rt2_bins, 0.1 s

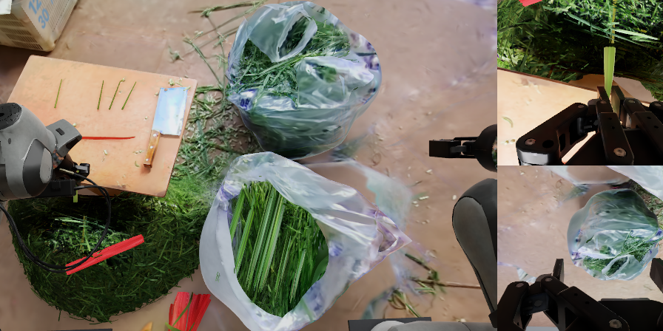R 351 -433 791, 48 2 -88, -2 100 1, 88. L 435 398 460, -1 0 -100, -3 100 0, 10. Camera 38 -48 1460, 39 -1 -92, -3 -100 -1

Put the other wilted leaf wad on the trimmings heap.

0 128 128 128 128 128 128 0 110 126 116 128 128 128 255
